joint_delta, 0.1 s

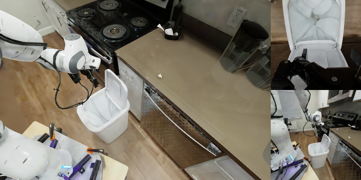R joints 4 5 4 -143 -1 149 37, 469 65 -44, 0 -1 -100, 46 89 -1, 88. Camera 81 -402 679, 51 22 -83, 39 -92 0

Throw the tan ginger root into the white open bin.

R500501500503499497501499
